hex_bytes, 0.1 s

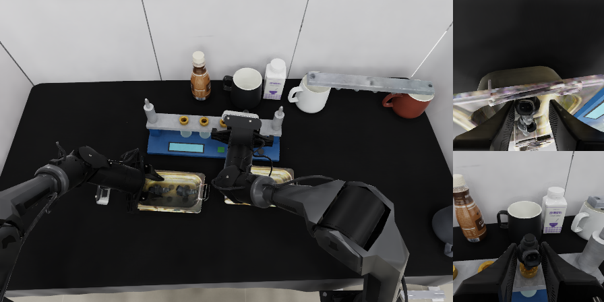R 57 631 449, 14 27 95, 99 -1 -14, 27. L -163 728 301, 54 83 14, 2 -17 98, 38. Camera 755, 1 87 49, 100 -2 0

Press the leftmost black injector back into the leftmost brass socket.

7A18038147FD7E27FCFFF7FC7FC7FF8008008009C4
